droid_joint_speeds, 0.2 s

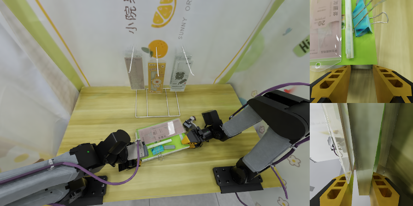R joints 18 107 18 26 -85 35, 139 -109 50, -28 96 -7, -11 -10 -99, 27. L joints -57 61 18 -11 14 19, 101 101 32, 10 -60 -79, -99 -16 0, 43. Camera -14 54 620, 56 -7 -83, -7 -100 3

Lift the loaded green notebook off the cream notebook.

[0.00, 0.01, -0.01, 0.03, 0.00, 0.02, 0.73, 0.00, -0.01, 0.00, -0.01, 0.00, 0.00, 0.55]
